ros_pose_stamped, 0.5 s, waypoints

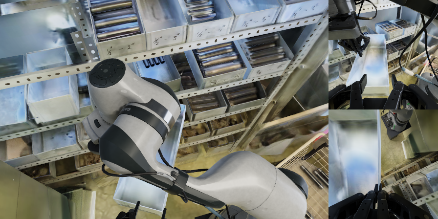R 261 -5 443, -1 -2 -100, 48 88 -3, 4. L 59 -13 521, 72 -39 -58, -50 -87 -4, 60. Camera -39 -18 1182, 46 -12 -88, -26 -97 0
right_pose: {position: {x: 0.2607, y: -0.0046, z: 0.4428}, orientation: {x: -0.246, y: -0.969, z: 0.013, w: 0.002}}
right_gripper: {position: 0.0040}
left_pose: {position: {x: 0.0593, y: -0.0129, z: 0.5212}, orientation: {x: 0.856, y: -0.237, z: 0.448, w: 0.101}}
left_gripper: {position: 0.0596}

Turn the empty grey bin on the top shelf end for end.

right_pose: {position: {x: 0.2639, y: 0.0093, z: 0.4554}, orientation: {x: -0.249, y: -0.968, z: -0.002, w: -0.001}}
right_gripper: {position: 0.0001}
left_pose: {position: {x: 0.0587, y: -0.0139, z: 0.5170}, orientation: {x: 0.858, y: -0.236, z: 0.444, w: 0.101}}
left_gripper: {position: 0.0600}
